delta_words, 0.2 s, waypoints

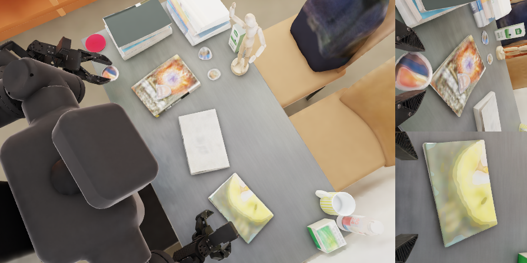R 85 1009 -105, 41 88 23, 50 0 -87, 108. L -334 964 464, 82 57 -1, -2 1 -100, 64. Camera 1057, 0 97 23, 100 0 0

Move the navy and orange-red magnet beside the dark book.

R left 1 tipaway 0 L left 1 down 36 near 4 tipnear 1 close 18
